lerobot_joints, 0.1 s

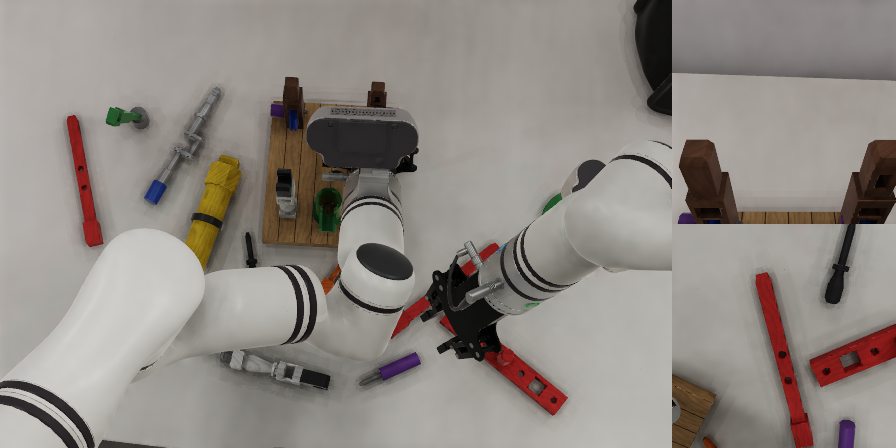R joints 67 79 -159 -83 -75 -52 288, 272 -78 97, -14 29 -95, -85 -53 -3, 29. L joints -75 -126 161 42 160 55 -286, 487 7 47, 70 2 -71, 3 -100 0, 8. Camera 105 10 1018, 27 3 -96, 10 -99 0
{"right_j1.pos": 67.5, "right_j2.pos": 79.1, "right_j3.pos": -159.3, "right_j4.pos": -82.5, "right_j5.pos": -74.9, "right_j6.pos": -52.1, "right_j7.pos": 288.3, "right_grip.pos": 46, "left_j1.pos": -75.2, "left_j2.pos": -125.6, "left_j3.pos": 161.5, "left_j4.pos": 42.3, "left_j5.pos": 159.7, "left_j6.pos": 55.0, "left_j7.pos": -286.3, "left_grip.pos": 12}

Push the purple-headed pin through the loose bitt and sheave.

{"right_j1.pos": 67.1, "right_j2.pos": 79.2, "right_j3.pos": -159.3, "right_j4.pos": -83.1, "right_j5.pos": -73.5, "right_j6.pos": -52.6, "right_j7.pos": 290.8, "right_grip.pos": 45, "left_j1.pos": -75.2, "left_j2.pos": -125.6, "left_j3.pos": 161.5, "left_j4.pos": 42.3, "left_j5.pos": 159.7, "left_j6.pos": 55.0, "left_j7.pos": -286.3, "left_grip.pos": 0}
